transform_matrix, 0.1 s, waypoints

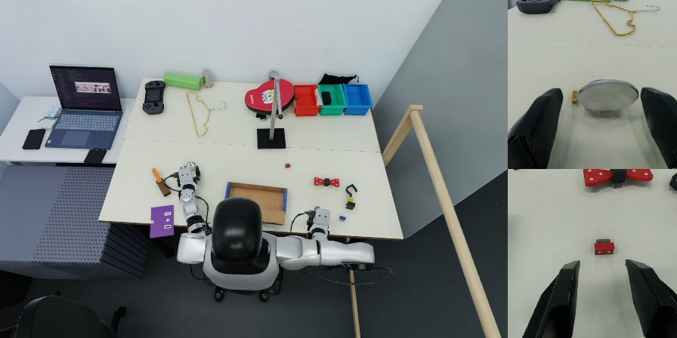R 195 -274 51, 83 -15 -54, -17 -99 0, 36. L 399 250 30, 96 16 -21, 17 -99 0, 60. Camera -186 -34 1072, 49 1 -87, 3 -100 1
right matrix: 0.528 -0.172 0.831 0.195 -0.090 -0.985 -0.147 -0.274 0.844 0.003 -0.536 0.051; gripper: 0.036
left matrix: 0.207 0.165 0.964 0.399 0.039 -0.986 0.161 0.250 0.977 0.005 -0.211 0.030; gripper: 0.060

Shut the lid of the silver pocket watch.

right matrix: 0.528 -0.177 0.831 0.195 -0.091 -0.984 -0.151 -0.274 0.844 0.004 -0.536 0.051
left matrix: 0.219 0.161 0.962 0.399 0.038 -0.987 0.157 0.251 0.975 0.002 -0.222 0.030; gripper: 0.031
